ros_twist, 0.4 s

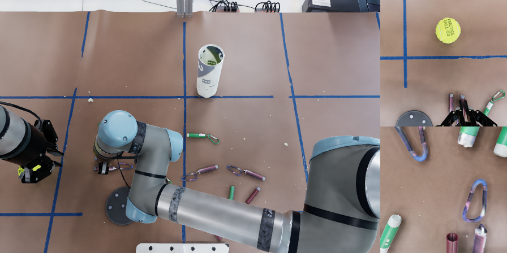R 374 253 25, 1 42 -91, -100 1 -1, 12. L 322 287 231, 0 0 -100, 100 -2 0, 22. Camera 186 -20 795, 35 -1 -94, -2 -100 1

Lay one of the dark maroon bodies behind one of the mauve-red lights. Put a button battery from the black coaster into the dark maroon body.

right_twist: {linear: {x: 0.000, y: -0.001, z: -0.015}, angular: {x: 0.00, y: 0.00, z: 0.00}}
right_gripper: {position: 0.000}
left_twist: {linear: {x: 0.000, y: 0.000, z: 0.000}, angular: {x: 0.00, y: 0.00, z: 0.00}}
left_gripper: {position: 0.023}
